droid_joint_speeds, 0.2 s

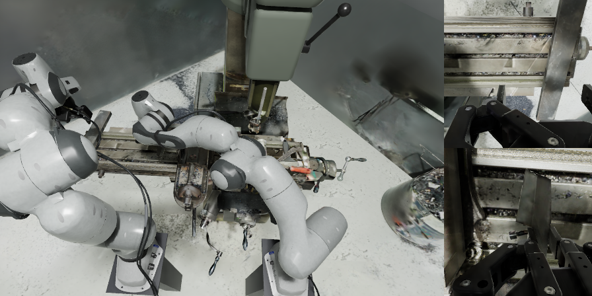R joints 43 63 16 -51 -17 111 55, 495 308 75, 2 -3 -100, -6 100 -3, 20. L joints -3 -7 36 -125 2 123 33, 445 599 286, 8 1 -100, 0 100 1, 88. Camera -187 -17 1118, 54 1 -84, 5 -100 2

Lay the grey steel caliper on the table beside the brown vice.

[0.03, 0.27, -0.05, 0.08, -0.01, 0.19, 0.00, 1.00, 0.00, 0.00, 0.00, 0.00, 0.00, 0.00, 0.00, 0.00]
